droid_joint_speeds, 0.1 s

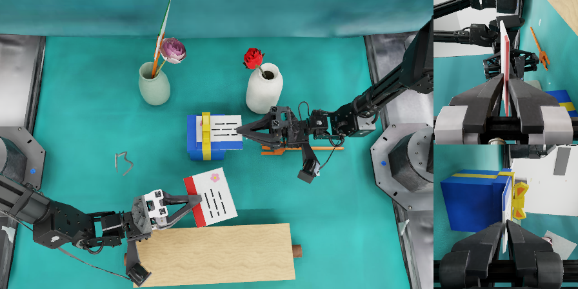R joints -21 24 60 -21 -78 -88, 68 -72 92, -2 99 -12, -1 12 99, 2. L joints -32 18 44 126 64 -67, -94 28 140, 27 -95 -13, -2 12 -99, 2. Camera -222 0 827, 33 -2 -94, -1 -100 2

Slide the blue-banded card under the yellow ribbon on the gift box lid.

[-0.15, 0.09, -0.31, -0.41, 0.14, 0.17, 1.00, 0.00, 0.00, 0.00, 0.00, 0.00, 0.00, 1.00]
